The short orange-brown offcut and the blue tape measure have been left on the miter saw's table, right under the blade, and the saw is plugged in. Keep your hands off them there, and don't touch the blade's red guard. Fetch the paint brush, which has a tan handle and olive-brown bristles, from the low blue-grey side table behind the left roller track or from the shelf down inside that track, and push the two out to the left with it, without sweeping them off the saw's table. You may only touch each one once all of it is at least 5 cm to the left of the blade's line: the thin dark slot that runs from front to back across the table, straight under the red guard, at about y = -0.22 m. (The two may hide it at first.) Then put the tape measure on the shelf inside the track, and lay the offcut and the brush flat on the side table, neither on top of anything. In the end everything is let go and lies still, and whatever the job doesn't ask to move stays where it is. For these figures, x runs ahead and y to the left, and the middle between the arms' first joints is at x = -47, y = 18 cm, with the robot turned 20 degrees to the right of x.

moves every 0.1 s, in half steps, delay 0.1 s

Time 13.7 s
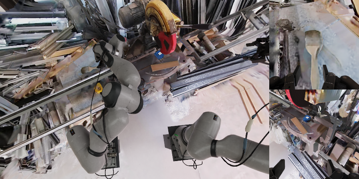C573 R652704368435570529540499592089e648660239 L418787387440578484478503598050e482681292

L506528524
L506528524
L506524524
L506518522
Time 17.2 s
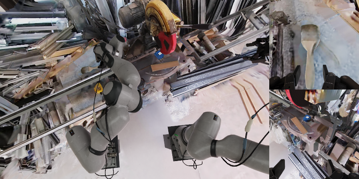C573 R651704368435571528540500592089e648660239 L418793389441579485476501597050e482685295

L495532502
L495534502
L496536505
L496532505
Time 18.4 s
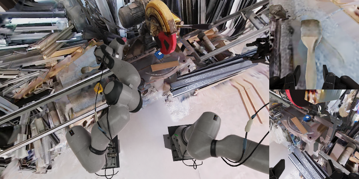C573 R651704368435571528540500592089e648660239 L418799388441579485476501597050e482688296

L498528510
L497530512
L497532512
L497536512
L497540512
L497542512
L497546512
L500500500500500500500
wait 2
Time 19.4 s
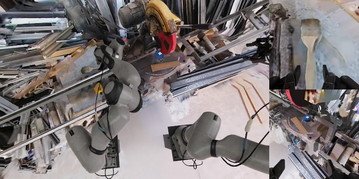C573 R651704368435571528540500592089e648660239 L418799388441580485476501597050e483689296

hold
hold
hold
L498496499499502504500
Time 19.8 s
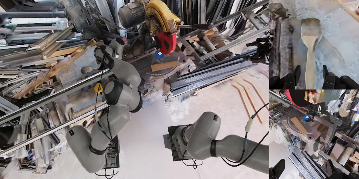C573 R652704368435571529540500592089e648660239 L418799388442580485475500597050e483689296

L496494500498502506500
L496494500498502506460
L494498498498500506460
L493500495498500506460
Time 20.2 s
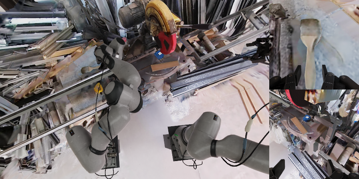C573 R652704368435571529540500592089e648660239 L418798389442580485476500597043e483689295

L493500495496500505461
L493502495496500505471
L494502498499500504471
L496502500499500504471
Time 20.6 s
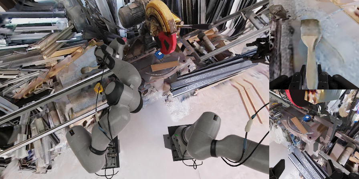C573 R652704368435571529540500592089e648660239 L418798388441579485476501597029e483689295

hold
hold
hold
hold
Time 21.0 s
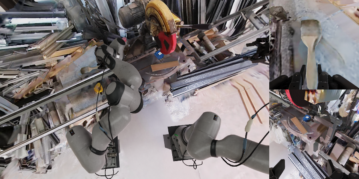C573 R652704368435571529540500592089e648660239 L417798388440578484476501597028e484690295

hold
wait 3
L497454501
L494406500
L493362497
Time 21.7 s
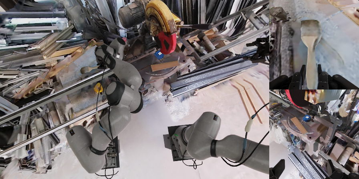C573 R652704368435571529540500592089e648660239 L417797389439578484476501597028e484689295

L499334491
L513328477498504493490
L518330464498508493490
L545354440497520492490
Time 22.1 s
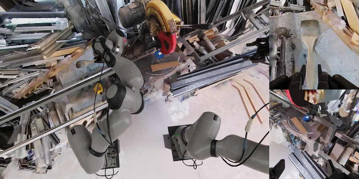C573 R651704368435571529540500592089e648660239 L416774392437577486477498597028e486682290

L569376418497532492490
L586422407497536492490
L590462404497540492490
L582492408496540494490
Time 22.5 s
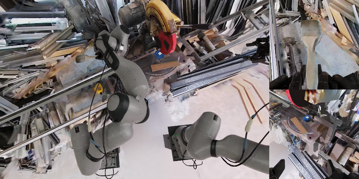C573 R651704368435571529540500592089e648660239 L426754387436577496490497599028e491670276

L571508412496540494490
L565512418496540494490
L563514422496540494490
L565514423496540494490
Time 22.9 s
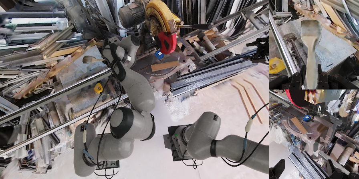C573 R651704368435571529540500592089e648660239 L440751378436577508509497600028e495664259

L570516422496540494490
L572518421496540494490
L547520435494530493490
L545524436493530495490
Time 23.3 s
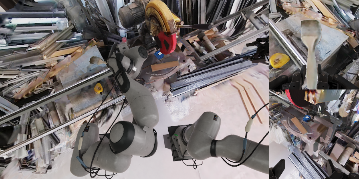C573 R651704368435571529540500592089e648660239 L453750371439577521527495596028e496660244

L546524439493532495490
L558524435493536495490
L545524440493530495490
L551526436493530495490
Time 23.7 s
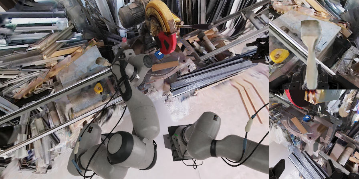C573 R651704368435571529540500592089e648660239 L462750365443577529540495591028e495657234

L553528437493532495490
L561528434493534495490
L545528440493528497490
L548530439493528497490
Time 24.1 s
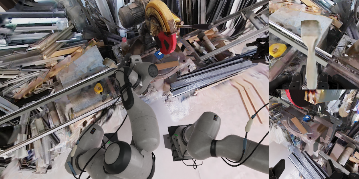C573 R651704368435571529540500592089e648660239 L473750360449577537552494585028e493655225

L551530441493530497490
L559530437491534496490
L544530444491528496490
L547532441491528496490
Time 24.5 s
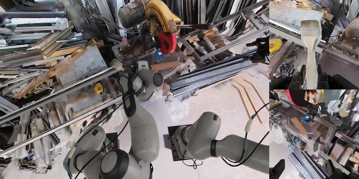C573 R651704368435571529540500592089e648660239 L484750354455578544563493577028e490654218

L551532441493530497490
L561534438493534495490
L545532445493528497490
L547534447493528497490
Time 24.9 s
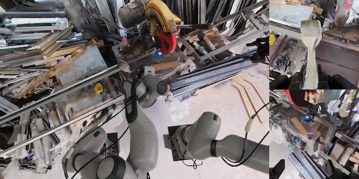C573 R651704368435571529540500592089e648660239 L495751349462578549573492568028e487653212

L551534452493528497490
L563534450491530496490
L548536455491524496490
L556538457491524496490
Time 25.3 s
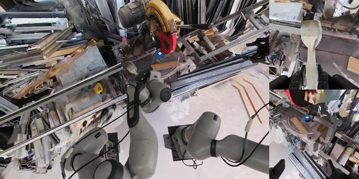C573 R651704368435571529540500592089e648660239 L505751344469578554580491559028e485652209

L564540463493526497490
L579540464493528495490
L564536469493522497490
L568534475493520495490
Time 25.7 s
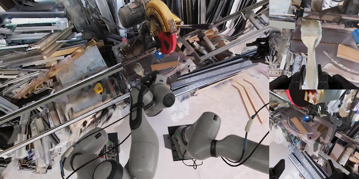C573 R651704368435571529540500592089e648660239 L516752341477579557586489550028e484652208

L574532482493520495490
L584534488493522495490
L566532492493516495490
L568532497493514495490
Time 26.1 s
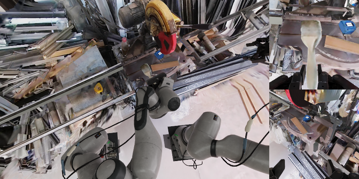C573 R651704368435571529540500592089e648660239 L528754339483578560590488542028e485653209

L574532503494514493490
L586532506494516493490
L569528504494512493490
L572526509496512494490
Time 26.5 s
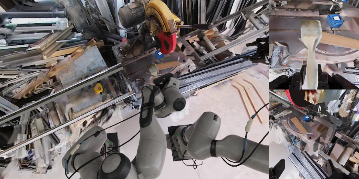C573 R651704368435571529540500592089e648660239 L539756341488579560592486537028e488654212

L577526513497510492490
L587528519497510492490
L569526516498508493490
L572524520500508494490
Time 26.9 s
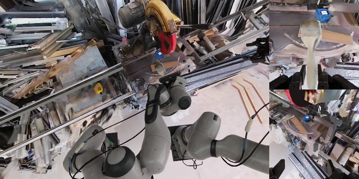C573 R651704368435571529540500592089e648660239 L551757342493580560593483533028e492656217

L577524522500510494490
L589524525501510492490
L573522522500508494490
L577522524502508494490
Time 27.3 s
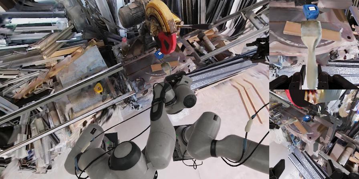C573 R651704368435571529540500592089e648660239 L562759345498580560593480530028e496660221

L582522526502508494490
L595520527501510492490
L577518522500508494490
L578518525500508494490
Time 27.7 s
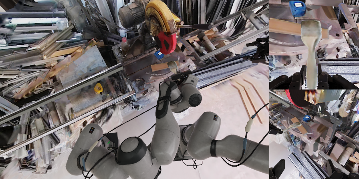C573 R651704368435571529540500592089e648660239 L573761348502579562594478526028e501666225

L585516525501508492490
L591514525499508491490
L577512522498508493490
L571510522498506493490
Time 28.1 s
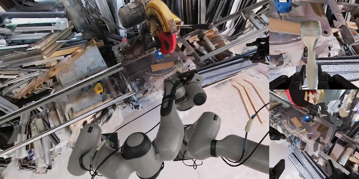C573 R651704368435571529540500592089e648660239 L584763351506578563594474522028e505671230

L564508519498506493490
L558504516498506493490
L552504514498506495490
L545502511498504495490
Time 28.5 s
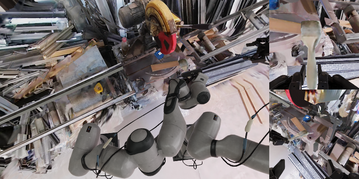C573 R651704368435571529540500592089e648660239 L592764354509577563594473520028e508677233

L539500511498504495490
L535498510498502495490
L531496508496502494490
L529496507496502494490
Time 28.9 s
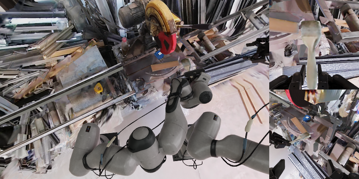C573 R651704368435571529540500592089e648660239 L596765355510577564594472518028e509680236

L529494507496502494490
L524494505496502494490
L520492504498502495490
L514492503498502495490
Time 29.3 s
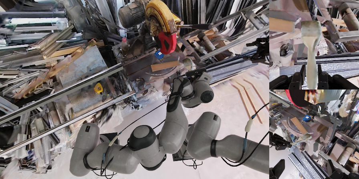C573 R651704368435571529540500592089e648660239 L599766356511576563594472518028e510682237

L510492502496502494490
L510492502496500494490
L510490502496500494490
L508490501
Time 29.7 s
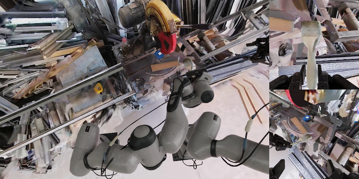C573 R651704368435571529540500592089e648660239 L600766356512577563594471518028e510682237

L504492500
L501496498
L500498496
L500498496
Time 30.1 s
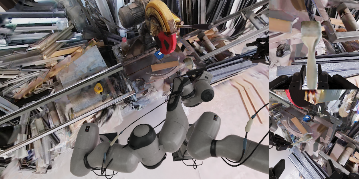C573 R651704368435571529540500592089e648660239 L601765357513577563594470518028e510682238

L500496496
L499496497
L497496497
L496498499
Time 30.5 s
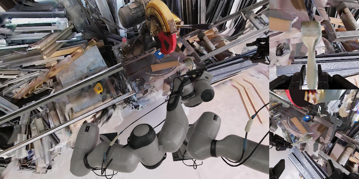C573 R651704368435571529540500592089e648660239 L601765357513577562594469518028e510682238

L494502498
L494502498
L494504498
L494502498
L496502499
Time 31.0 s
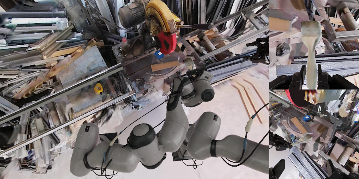C573 R651704368435571529540500592089e648660239 L601765356514577562593469518028e510682239

L496500499
hold
hold
hold
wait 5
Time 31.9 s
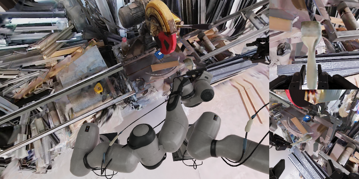C573 R651704368435571529540500592089e648660239 L600765356513577562594470518028e510681238

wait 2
L496514505502502501490
L491530507
L486546507504504501490
L486556509
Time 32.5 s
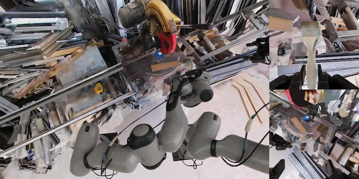C573 R651704368435571529540500592089e648660239 L599766356513577562594470517028e510681238

L484548509
L482536508
L478522506
L473516502
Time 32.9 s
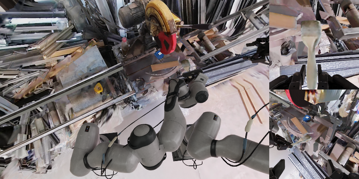C573 R651704368435571529540500592089e648660239 L596772356514577563594470516028e510682238

L455512495500496500490
L436508492500492500490
L423504489498490499490
L415500488498488499490
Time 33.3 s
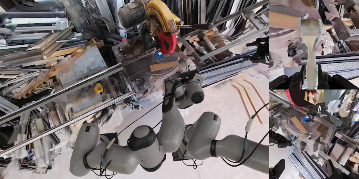C573 R651704368435571529540500592089e648660239 L590773357513576563594470517028e510681236

L411498486498488499490
L411496486498488499490
L412496484498488499490
L412494484498488499490
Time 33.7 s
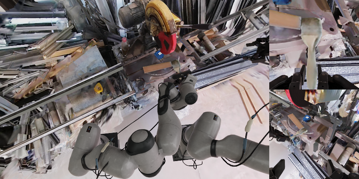C573 R651704368435571529540500592089e648660239 L578774355509577563593470522028e508676232

L414494483498488499490
L414492483499488497490
L441492487499490497490
L446492489499492497490
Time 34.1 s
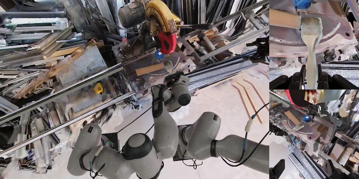C573 R651704368435571529540500592089e648660239 L566774353506577563591471528028e505672228

L452492490499492497490
L454492492501492498490
L467492496501494498490
L474490496
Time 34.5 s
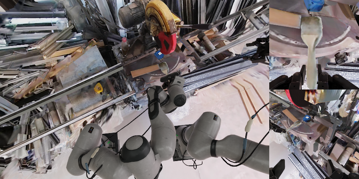C573 R651704368435571529540500592089e648660239 L558774351504578562590471532028e503669226

L479490498501496498490
L478490500
L480490501501494498490
L482490502
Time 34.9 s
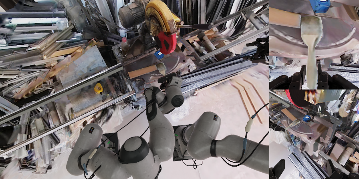C573 R651704368435571529540500592089e648660239 L554774350503578562590471533028e502667225

L482490502
L485490500
L488490502
L494488504
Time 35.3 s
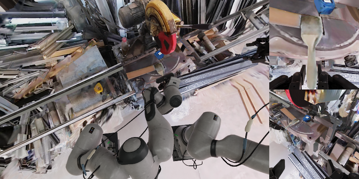C573 R651704368435571529540500592089e648660239 L551775350502579562589471535028e501666224

L500488504
L502488505
L504488506
L505488509
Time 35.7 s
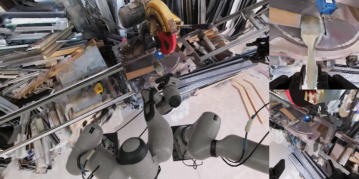C573 R651704368435571529540500592089e648660239 L550774349502579562589471535028e501666224

L504490506
L504494506
L504498506
L503500503
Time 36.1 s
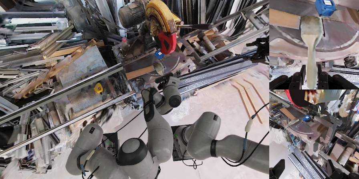C573 R651704368435571529540500592089e648660239 L551773350502578562589470535028e501666223

L502500505
L502500505
L502500505
L503502503
L503502503
L503502503
L503502503
L503502503
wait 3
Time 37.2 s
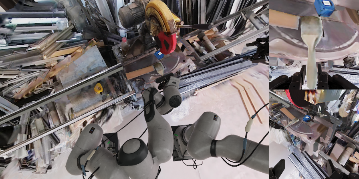C573 R651704368435571529540500592089e648660239 L551773350502578563589470534028e501666223

hold
hold
hold
L527494508499496502490
L555490518
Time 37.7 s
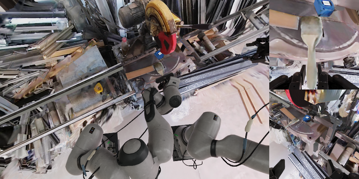C573 R651704368435571529540500592089e648660239 L551773350502578563589470534028e502667223

L577486524498496506490
L587490536497496512490
L588496550496494516490
L584500559496492520490
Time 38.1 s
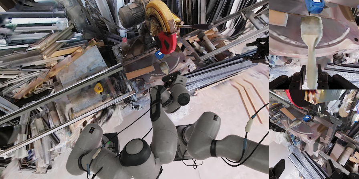C573 R651704368435571529540500592089e648660239 L562771351500580560590473535028e504671224

L580500570497492523490
L579500577497492525490
L575498577499492525490
L558500592498492521490
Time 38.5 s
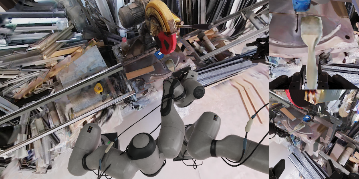C573 R651704368435571529540500592089e648660239 L574771357490582557591484539028e509681232

L542500605499492519490
L523498593501494513490
L500494597503494510490
L484490595504496506490
